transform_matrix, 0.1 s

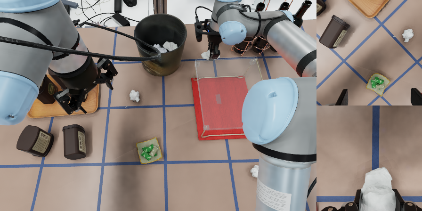R 795 -225 38, 0 0 -100, 100 0 0, 47. L 424 173 336, 0 0 -100, 72 -70 0, 87. Camera 183 1 804, 42 3 -91, -1 -100 -4
right matrix: 0.000 1.000 0.001 0.795 1.000 0.000 -0.003 -0.225 -0.003 0.001 -1.000 0.038; gripper: 0.047
left matrix: 0.695 0.719 0.001 0.424 0.719 -0.695 -0.005 0.173 -0.003 0.004 -1.000 0.336; gripper: 0.087

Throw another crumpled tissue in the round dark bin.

right matrix: 0.000 1.000 0.007 0.796 1.000 0.000 -0.002 -0.225 -0.002 0.007 -1.000 0.044; gripper: 0.007
left matrix: 0.695 0.719 0.000 0.424 0.719 -0.695 -0.005 0.173 -0.003 0.004 -1.000 0.336; gripper: 0.088
